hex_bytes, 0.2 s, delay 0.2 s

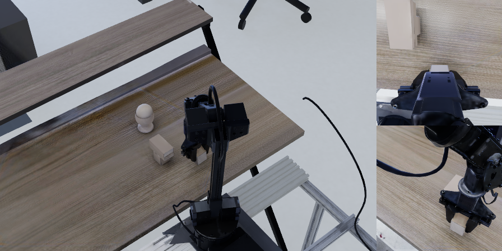R 20 975 816, 1 100 -3, 74 1 67, 30. Camera 1032, 0 73 68, 100 0 0

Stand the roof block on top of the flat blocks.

90275D7047FE811852937
